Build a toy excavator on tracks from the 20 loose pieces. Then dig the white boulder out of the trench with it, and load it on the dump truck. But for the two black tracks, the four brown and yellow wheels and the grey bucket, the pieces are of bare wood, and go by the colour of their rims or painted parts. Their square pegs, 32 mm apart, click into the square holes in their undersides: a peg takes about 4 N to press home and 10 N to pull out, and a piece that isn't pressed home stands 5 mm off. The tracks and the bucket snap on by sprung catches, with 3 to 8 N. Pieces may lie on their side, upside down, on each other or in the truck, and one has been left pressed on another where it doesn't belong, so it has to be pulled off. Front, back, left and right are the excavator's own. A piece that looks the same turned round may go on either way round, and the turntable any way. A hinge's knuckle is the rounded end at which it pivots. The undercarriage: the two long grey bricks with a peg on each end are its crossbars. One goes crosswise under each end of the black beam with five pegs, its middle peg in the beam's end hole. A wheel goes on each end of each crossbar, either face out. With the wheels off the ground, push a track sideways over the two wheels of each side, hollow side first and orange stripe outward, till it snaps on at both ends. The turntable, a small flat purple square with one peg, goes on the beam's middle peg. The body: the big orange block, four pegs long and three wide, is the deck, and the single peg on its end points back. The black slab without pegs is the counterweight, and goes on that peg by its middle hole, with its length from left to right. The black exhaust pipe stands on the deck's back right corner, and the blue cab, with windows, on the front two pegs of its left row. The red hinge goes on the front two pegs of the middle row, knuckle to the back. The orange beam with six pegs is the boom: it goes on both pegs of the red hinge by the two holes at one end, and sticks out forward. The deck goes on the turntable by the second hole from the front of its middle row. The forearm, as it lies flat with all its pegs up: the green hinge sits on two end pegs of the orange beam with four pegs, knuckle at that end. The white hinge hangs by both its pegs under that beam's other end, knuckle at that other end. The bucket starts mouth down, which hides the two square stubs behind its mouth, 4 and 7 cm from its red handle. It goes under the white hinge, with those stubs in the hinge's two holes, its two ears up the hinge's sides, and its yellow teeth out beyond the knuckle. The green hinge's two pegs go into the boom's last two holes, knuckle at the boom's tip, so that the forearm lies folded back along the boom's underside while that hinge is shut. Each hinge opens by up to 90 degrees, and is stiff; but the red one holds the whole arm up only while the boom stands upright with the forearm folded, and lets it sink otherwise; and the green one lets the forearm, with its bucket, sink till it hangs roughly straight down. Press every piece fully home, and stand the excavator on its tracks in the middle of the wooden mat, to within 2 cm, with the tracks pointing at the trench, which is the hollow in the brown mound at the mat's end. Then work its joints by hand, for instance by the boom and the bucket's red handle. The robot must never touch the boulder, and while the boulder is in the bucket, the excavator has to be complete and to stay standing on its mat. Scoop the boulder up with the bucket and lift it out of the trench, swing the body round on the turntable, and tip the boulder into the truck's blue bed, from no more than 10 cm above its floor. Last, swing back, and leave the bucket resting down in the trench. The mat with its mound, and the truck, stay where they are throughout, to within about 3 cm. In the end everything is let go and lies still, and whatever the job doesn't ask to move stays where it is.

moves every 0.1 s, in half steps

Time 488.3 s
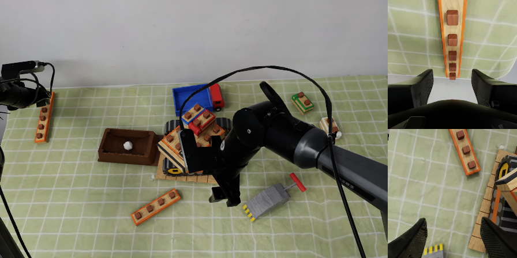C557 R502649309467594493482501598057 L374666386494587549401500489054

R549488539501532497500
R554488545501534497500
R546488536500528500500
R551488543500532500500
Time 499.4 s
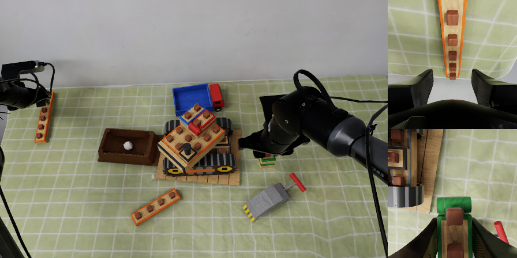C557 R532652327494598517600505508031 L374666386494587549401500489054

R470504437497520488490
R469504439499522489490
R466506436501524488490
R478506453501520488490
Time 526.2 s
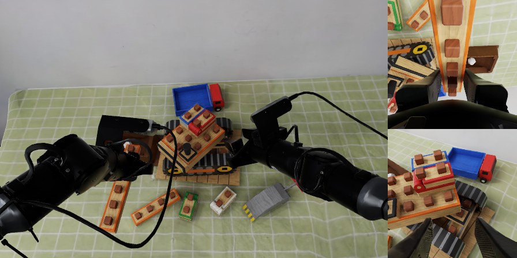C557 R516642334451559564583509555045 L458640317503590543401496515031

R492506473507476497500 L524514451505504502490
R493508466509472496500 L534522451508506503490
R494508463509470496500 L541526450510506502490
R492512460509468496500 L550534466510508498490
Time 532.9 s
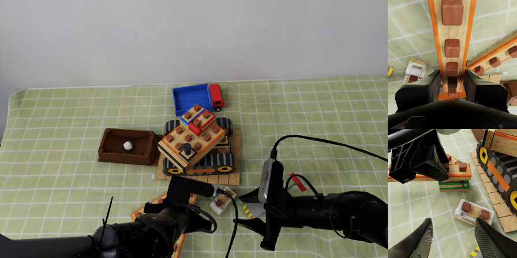C557 R516657298424562521529502596045 L487668302515587547404500530031

L496506500
L496506500
L495506498
L495504498
L495504498
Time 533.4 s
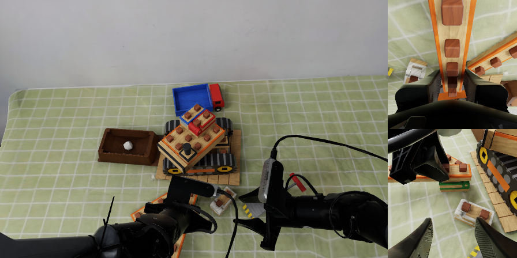C557 R516657298424562522529502596045 L487669302515587547405500530031

L495504498
L497502499
hold
hold
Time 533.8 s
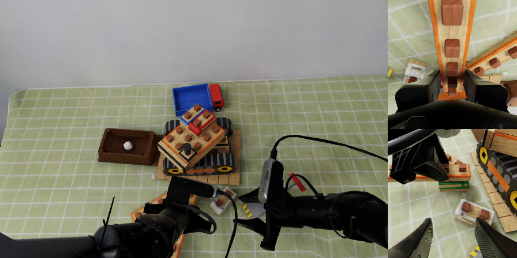C557 R516657298424562521529502596045 L487669302515587547405500530031

L497506499499500503490
L495512498
L484526494496498506490
L474540488492496511490
L465552481490494516490
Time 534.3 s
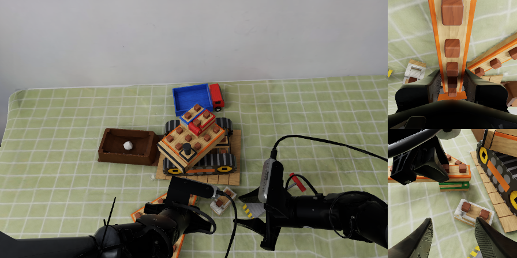C557 R516657298424562521529502596045 L487670302515587547405500530031

L455564475487494519490
L456556476489494518490
L462546480489494514490
L462544480489494514490
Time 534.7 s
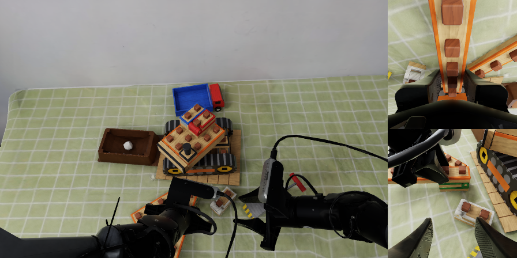C557 R516657298424562521529502596045 L487670302515587547405499530031

L462544480490494516490
L481520491494498507490
L499498503500500500490
L504492503502500499490
L500490504501500502490
L499492503
L501492502
L501492502
L501492502
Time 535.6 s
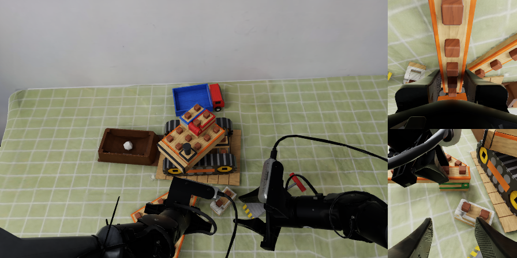C557 R516657298424562521529502596045 L487670302514587547405499531031

L501494502
L501494502
L501494502
L501494502
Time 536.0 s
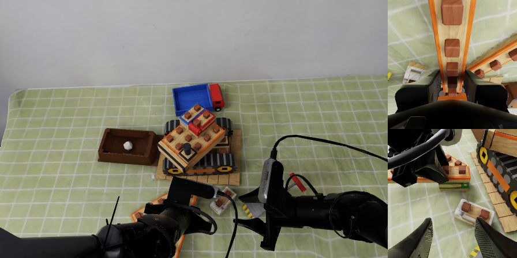C557 R516657298424562521528502596045 L487670302514587547405499531031

L501494502
L501494502
L504496503
L504496503
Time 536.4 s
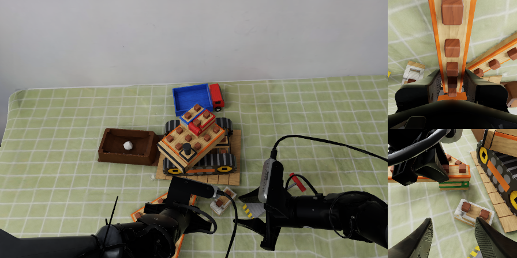C557 R516657298424562521528502596045 L487670303514587547405499530031

hold
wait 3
L502486499
L501470502
L489464505498502505490
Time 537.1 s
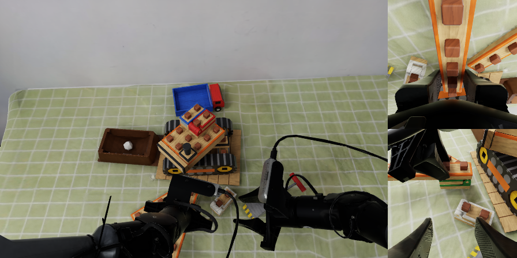C557 R516657298424562521528502596045 L488666303514587547405499531031

L478464506495504509490
L463474506491508513490
L454482506488512517490
L454488501485518516490
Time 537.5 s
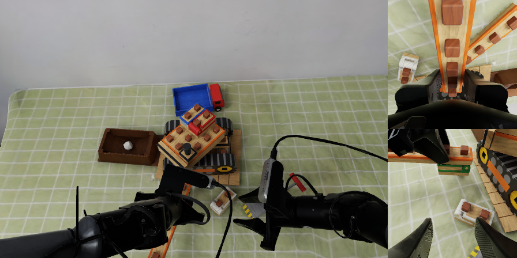C557 R516657298424562521528502596045 L482662304511590542406495535031

L457490498484520514490
L463488495483524510490
L469488495483524506490
L476490491484528503490
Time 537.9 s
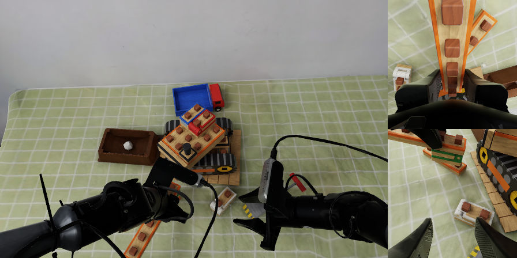C557 R516657298424562521528502596045 L476660304509594533411492545031

L481492491487530500490
L487492491489530494490
L489492492489532492490
L492496493491532491490
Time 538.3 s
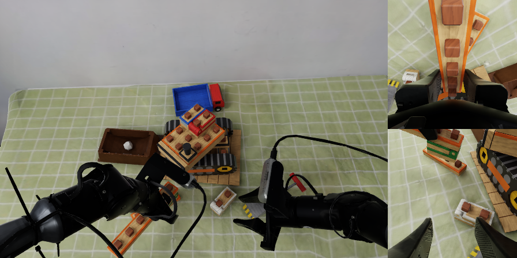C557 R516657298424562521528502596045 L473657303518595524421499561031

L494500492493532490490
L494502496497532488490
L495502498500530487490
L496500506507528486490
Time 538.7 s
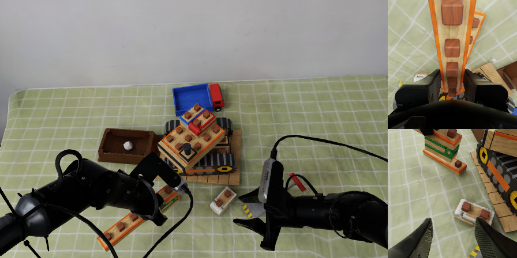C557 R516657298424562521528502596045 L472656303528594518433506574031

L499498512512526483490
L496498520517524483490
L496498524519522484490
L495508522516516488490
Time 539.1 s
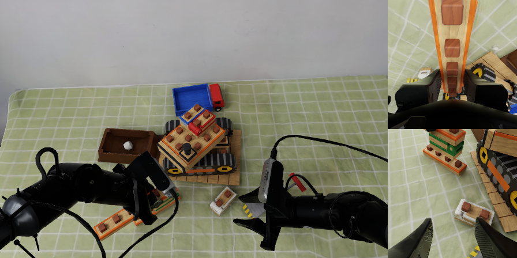C557 R516657298424562521528502596045 L471656306539590520445505583031

L497516517514510491490
L496518511509504496490
L496522506
L497524504
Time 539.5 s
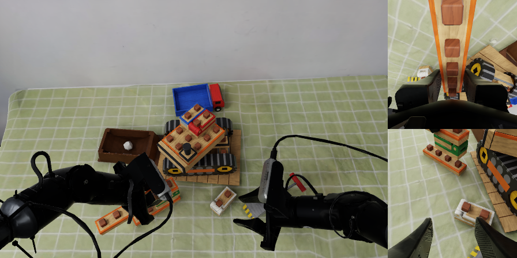C557 R516657298424562521528502596045 L471657307543587524448502586031

L496528502
L496530502
L496526502
L496520500
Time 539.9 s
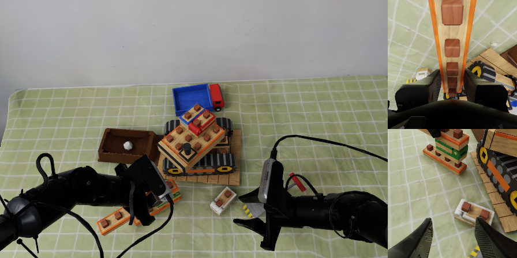C557 R516657298424562521528502596045 L471659308543587524448502586031

L496516500
L496514500
L496514500
L496514500
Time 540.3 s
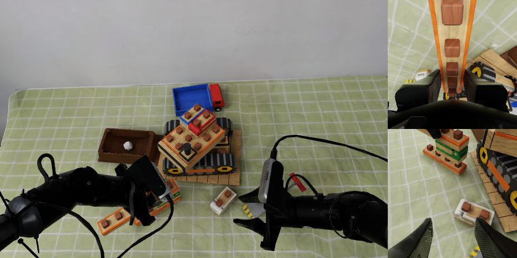C557 R516657298424562521528502596045 L471660308543587524448502585031

L496510500
L497506499
hold
hold
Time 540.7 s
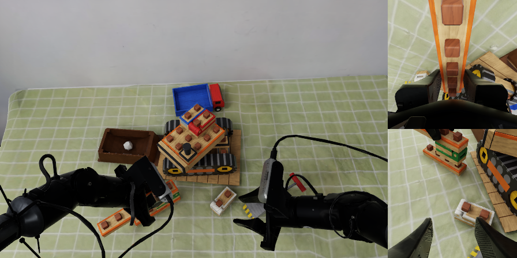C557 R516657298424562521528502596045 L470661308542587524447502585031

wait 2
L500506504502502499490
L497510508
L497508508
L498508505504502500490
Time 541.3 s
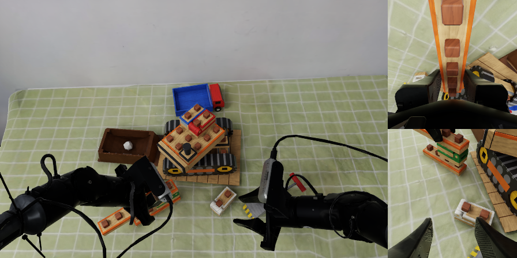C557 R516657298424562521528502596045 L470662308543587524448502585031

L499510503
L501508502
hold
hold
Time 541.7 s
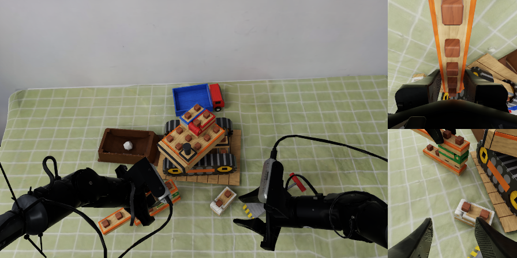C557 R516657298424562521528502596045 L470663309543587525448501585031

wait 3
L501500497
hold
L501502497
L502504499
L502506499
L501508497
